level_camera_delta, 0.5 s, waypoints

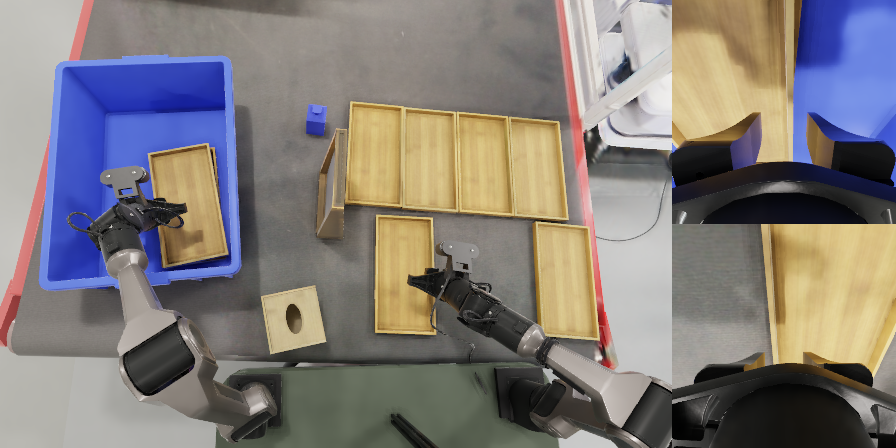R 299 884 121, -3 94 34, -100 -5 6, 34. L -324 870 252, -8 91 40, -98 0 -20, 35. Camera 952, 8 96 25, 100 -8 0

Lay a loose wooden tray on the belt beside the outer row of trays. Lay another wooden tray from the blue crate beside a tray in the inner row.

R512512502499499492501 L493489509508496502501
